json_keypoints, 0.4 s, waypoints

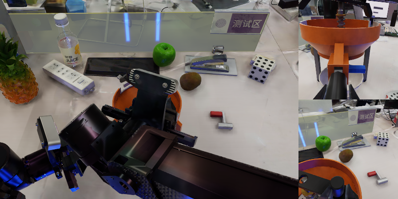R 382 -54 230, 88 -39 -26, -41 -91 -1, 13. L 363 87 126, 47 -88 4, -88 -47 -1, 20. Camera 71 -26 604, 65 -1 -76, -1 -100 0
{"right": {"points": [276.0, -6.8, 261.5, 388.6, -38.9, 230.4, 374.9, -69.3, 230.1]}, "left": {"points": [306.5, 192.5, 122.0, 345.2, 77.2, 126.2, 380.9, 96.2, 126.5]}}

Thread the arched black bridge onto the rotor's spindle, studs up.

{"right": {"points": [279.2, -10.7, 268.1, 389.0, -48.0, 235.8, 380.9, -66.3, 235.7]}, "left": {"points": [307.7, 193.5, 122.3, 354.5, 82.6, 126.3, 372.2, 91.9, 126.4]}}
